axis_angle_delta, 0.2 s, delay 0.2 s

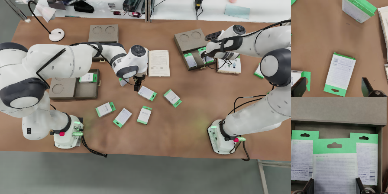R 539 -449 106, 22 10 -97, 40 -92 -1, 67. L 262 40 162, 0 3 -100, 97 -23 0, 88. Camera -168 -12 1073, 35 1 -94, 3 -100 0

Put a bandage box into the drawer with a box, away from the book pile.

right position: 3.0 2.5 -0.9; rotation: -0.11 0.04 -0.99 5.2; gripper: 6.7
left position: -1.2 -5.7 -6.0; rotation: -0.08 0.04 -1.00 17.8
